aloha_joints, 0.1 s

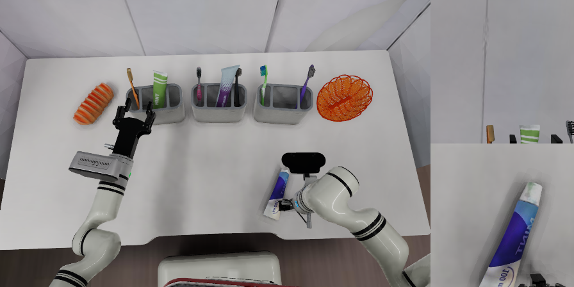R joints 18 111 -118 -96 -152 -96 222, 233 -194 18, 0 0 -100, -1 -100 0, 0. L joints 7 -114 119 76 147 -25 -167, 465 199 189, 98 -21 -8, -20 -98 3, 48. Camera 151 21 877, 30 -1 -95, -2 -100 1
[0.122, -1.989, 2.070, 1.322, 2.559, -0.428, -2.923, 0.79, 0.312, 1.941, -2.054, -1.672, -2.658, -1.668, 3.876, 0.00]

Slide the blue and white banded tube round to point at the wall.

[0.122, -1.989, 2.070, 1.322, 2.559, -0.428, -2.923, 0.80, 0.314, 1.959, -2.066, -1.634, -2.672, -1.637, 3.874, 0.00]
